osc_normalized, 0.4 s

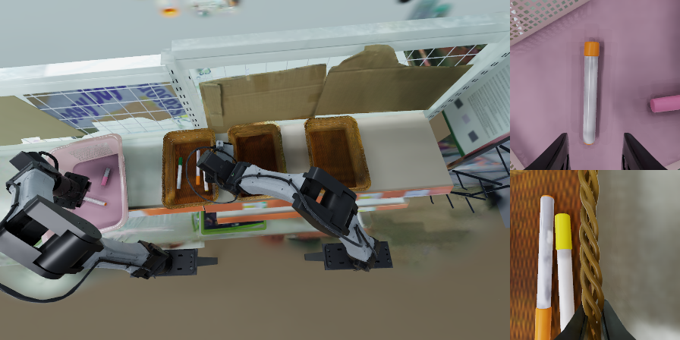R 303 146 46, 45 41 -79, 7 -90 -43, 8. L 217 573 84, 6 22 -97, 97 -26 0, 35. Camera 1 -6 846, 35 1 -94, -4 -100 -3

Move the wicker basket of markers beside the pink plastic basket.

[-0.011, 0.002, 0.002, 0.000, -0.007, -0.005, 1.00, 0.000, -0.002, -0.001, 0.000, 0.000, 0.000, 0.30]
